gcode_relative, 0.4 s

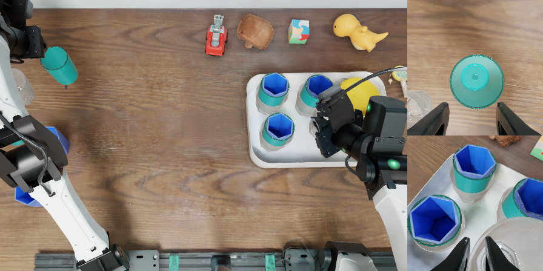R 313 -212 196, 66 30 -69, 49 -87 8, 14. L 508 452 184, 45 0 -89, 6 -100 3, 38. Camera 35 51 906, 32 -1 -95, -1 -100 1

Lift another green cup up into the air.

T1 G91 G1 X-1.0 Y-0.2 Z-21.5 A0.0 B0.2 C0.2 S0.0
T2 G91 G1 X7.2 Y10.6 Z-13.1 A-0.1 B0.4 C2.5 S38.3
